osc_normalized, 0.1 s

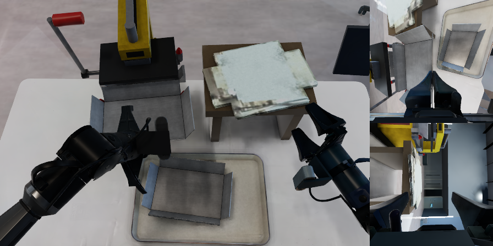R 339 -228 275, 89 46 -1, 1 -1 100, 99. L 284 117 270, 48 -19 -86, -88 -11 -47, 2. Camera -3 2 878, 49 4 -87, 3 -100 -3

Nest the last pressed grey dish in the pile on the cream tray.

[0.000, 0.000, 0.000, 0.000, 0.000, 0.000, -0.98, -0.076, -0.025, -0.024, -0.004, -0.002, -0.014, 1.00]
